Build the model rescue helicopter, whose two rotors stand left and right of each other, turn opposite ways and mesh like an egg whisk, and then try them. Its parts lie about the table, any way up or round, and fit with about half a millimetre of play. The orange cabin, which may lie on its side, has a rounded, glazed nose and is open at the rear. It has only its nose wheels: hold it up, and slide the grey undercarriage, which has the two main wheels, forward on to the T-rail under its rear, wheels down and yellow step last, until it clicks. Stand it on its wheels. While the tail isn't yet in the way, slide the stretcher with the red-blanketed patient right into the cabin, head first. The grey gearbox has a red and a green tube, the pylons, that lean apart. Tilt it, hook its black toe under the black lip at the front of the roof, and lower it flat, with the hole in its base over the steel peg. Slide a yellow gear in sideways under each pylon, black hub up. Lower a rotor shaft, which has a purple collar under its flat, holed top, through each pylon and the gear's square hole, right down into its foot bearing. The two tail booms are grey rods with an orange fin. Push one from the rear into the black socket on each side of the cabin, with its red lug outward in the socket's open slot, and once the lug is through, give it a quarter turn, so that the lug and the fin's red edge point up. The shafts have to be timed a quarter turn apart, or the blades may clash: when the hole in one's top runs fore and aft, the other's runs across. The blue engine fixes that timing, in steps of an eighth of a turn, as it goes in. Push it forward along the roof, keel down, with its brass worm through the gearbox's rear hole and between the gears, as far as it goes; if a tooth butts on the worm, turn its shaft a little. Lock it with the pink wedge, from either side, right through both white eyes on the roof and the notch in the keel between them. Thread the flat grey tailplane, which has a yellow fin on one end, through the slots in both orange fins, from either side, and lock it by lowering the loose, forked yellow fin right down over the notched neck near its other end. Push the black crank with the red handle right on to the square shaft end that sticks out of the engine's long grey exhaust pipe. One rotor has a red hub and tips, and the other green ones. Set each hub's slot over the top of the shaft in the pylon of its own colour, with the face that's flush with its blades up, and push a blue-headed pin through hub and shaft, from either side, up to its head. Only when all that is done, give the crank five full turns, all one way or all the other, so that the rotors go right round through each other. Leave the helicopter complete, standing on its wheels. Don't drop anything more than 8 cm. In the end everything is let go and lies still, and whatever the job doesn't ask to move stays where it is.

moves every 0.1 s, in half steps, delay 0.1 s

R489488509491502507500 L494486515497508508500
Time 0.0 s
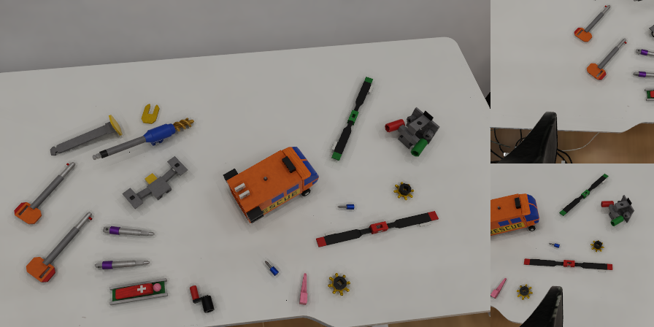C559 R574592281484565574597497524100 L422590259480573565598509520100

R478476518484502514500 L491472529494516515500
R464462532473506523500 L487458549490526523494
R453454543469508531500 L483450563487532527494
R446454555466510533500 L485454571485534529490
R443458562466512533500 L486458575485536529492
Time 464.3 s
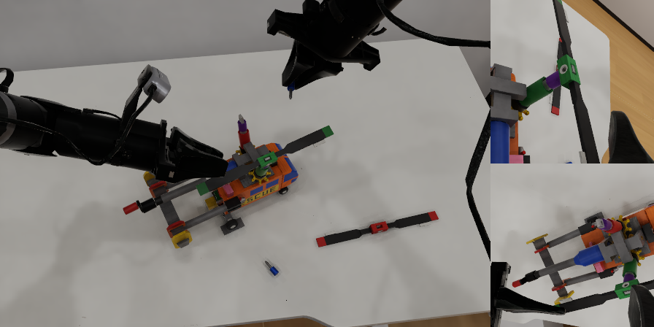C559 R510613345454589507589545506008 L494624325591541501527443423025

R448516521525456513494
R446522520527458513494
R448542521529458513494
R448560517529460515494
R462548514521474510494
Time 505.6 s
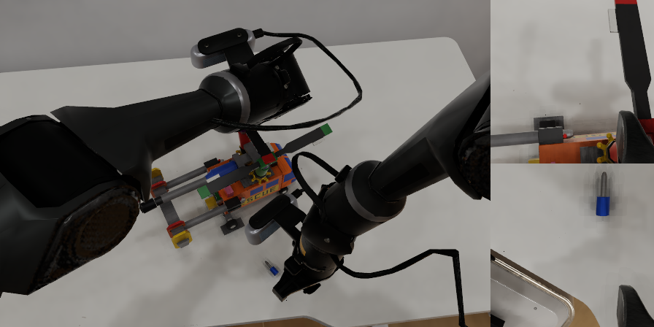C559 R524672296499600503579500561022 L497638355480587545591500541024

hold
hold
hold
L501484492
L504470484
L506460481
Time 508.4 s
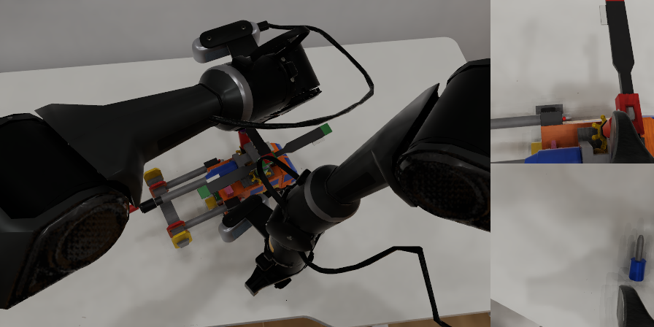C559 R513680300498600503579500562022 L498631352480587545591500541024

R498512500
R502514500
R502516500
R502518502
R502514504
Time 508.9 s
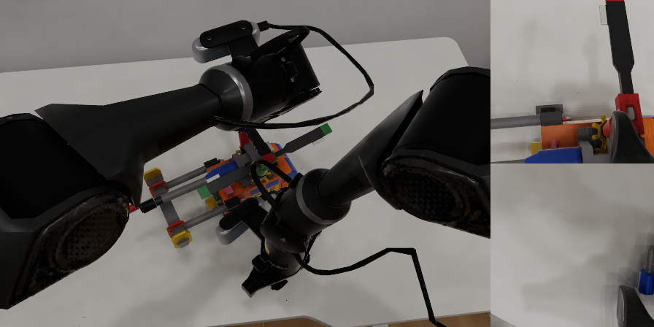C559 R514682299499600502579499562022 L498631352480587545591500541024

R502508504
R499502506
R497500506
R497500506
R497500506
R497500506
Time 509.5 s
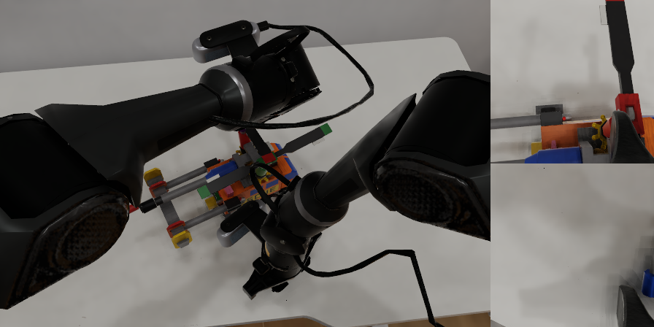C559 R514683299500600502579499561022 L498631352480587545591500541024

hold
hold
hold
hold
R502500500500500500479
R500500500500500500479
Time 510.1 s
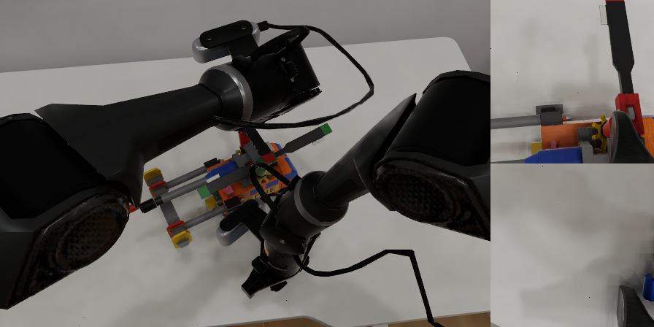C559 R514683300499600502579499561008 L498631352480587545591500541024

R500500500500500500492
R502500500500500500494
R502500500500500500494
R500500498500500500494
R509488495
R515474492
R526460485
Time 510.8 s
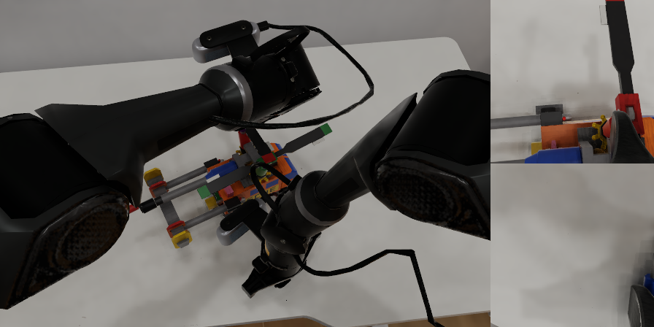C559 R515682299499600502579499561008 L498631352480587545591500541024

R534450483
R525464489
R513480495
R502490498
R500492500
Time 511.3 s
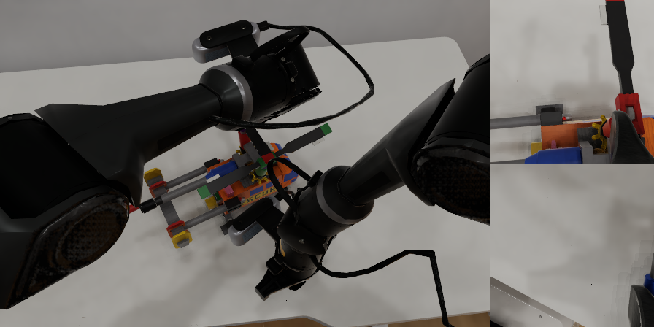C559 R519677297499600502580499561008 L498631352480587545591500541024

R500494500
R500494500
R500494500
hold
hold
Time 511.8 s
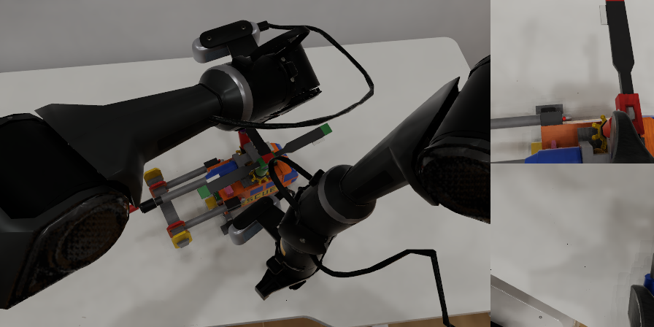C559 R518676297499600502580500561008 L498631352480587545591500541024

hold
hold
R517490492 L490498503495492493500
R532478483 L481496506492486485500
R538454482 L475490509488480479500
R536436486502498500494 L472484515489476475500
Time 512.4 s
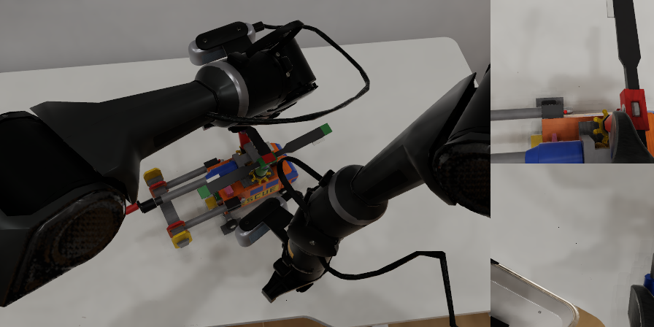C559 R523671295498600503580500561008 L496632352483591539588496547024

R529434491 L476484516490478477500
R526430501502490498494 L480484516490480477500
R527428507502484496494 L484482514490482477500
R527422513504480496494 L484480514490482477500
R519448506502486496494 L489482513496488483500
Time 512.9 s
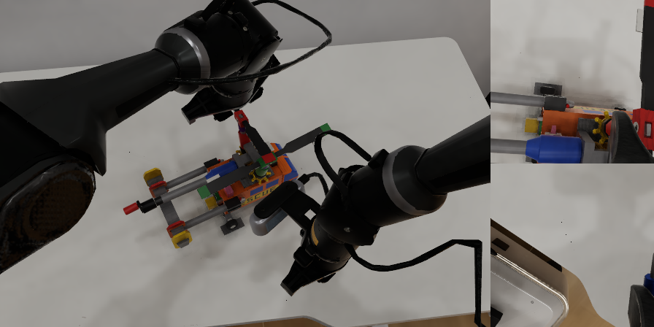C559 R526656296496600506575499566008 L491630353492595530580488559024

R512450517502480496494 L489480513496486481500
R509446531502472496494 L488476517494484477500
R504446537504470498494 L486474519495482475500
R495444548506468499494 L486468521495480471500
R490444555506466499494 L486464523493480469500
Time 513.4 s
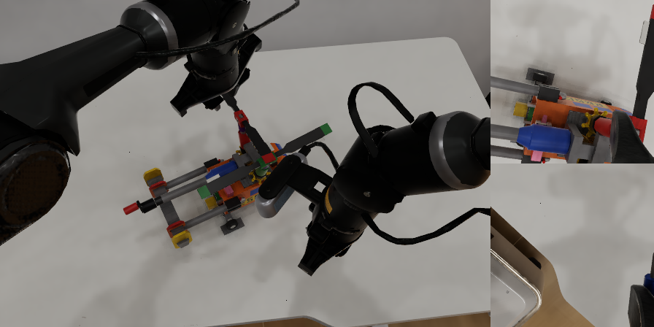C559 R527645304495599510560495580008 L488627355504597524568480570024

R491454545506472499494 L490468521497484474500
R493454550506470499494 L488462523497484472500
R490454557506466497494 L487456525497482468500
R491462549504472498494 L490462521497484474500
R490464553506470497494 L489454525499484472500
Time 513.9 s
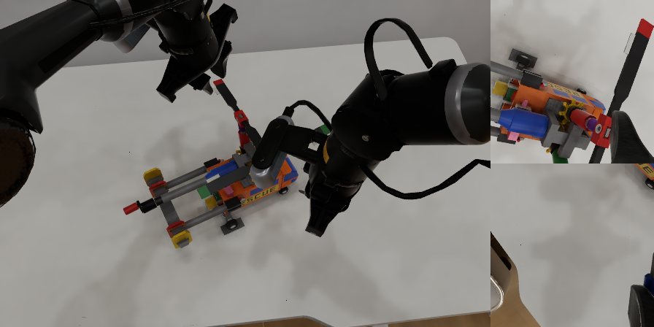C559 R526636315493599514542490590008 L485622358518596522555472578024

R490464559506466497494 L487448527499484468500
R491472549504472496494 L490454523501486472500
R492476555505470494494 L487446529501486470500
R492478561505466492494 L485438533504484466500
R493482552505472494494 L487448527503486472500
